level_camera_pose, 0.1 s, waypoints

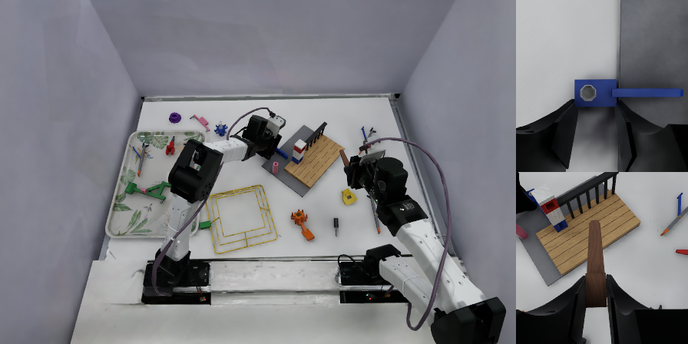R 284 760 455, -23 39 89, 97 0 26, 20. L 45 935 648, 48 66 58, 76 1 -65, 39. Camera 959, 0 87 50, 100 0 0
R571690364477539589597500526020 L511734412548566558576501435039

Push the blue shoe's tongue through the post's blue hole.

R571690364476538589597500526000 L515729413553559561575500434000
